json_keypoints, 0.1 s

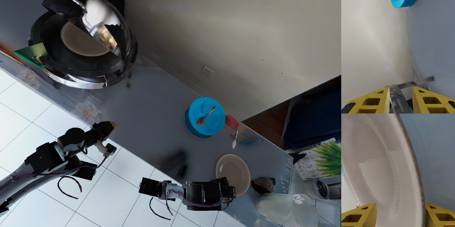R 128 -590 27, 43 -59 -68, -38 57 -73, 40. L 186 90 279, 75 -57 -32, -26 19 -95, 18. Camera -4 0 988, 42 -17 -89, 23 -93 28
{"right": {"points": [77.2, -519.1, 108.5, 139.6, -607.5, 48.6, 117.2, -573.5, 4.9]}, "left": {"points": [95.5, 159.3, 317.3, 181.1, 94.0, 260.8, 191.0, 86.8, 297.0]}}

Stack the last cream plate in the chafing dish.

{"right": {"points": [80.1, -518.7, 100.8, 140.4, -607.0, 38.6, 117.0, -571.9, -4.6]}, "left": {"points": [95.5, 159.3, 317.3, 181.1, 94.0, 261.0, 190.9, 86.9, 296.9]}}
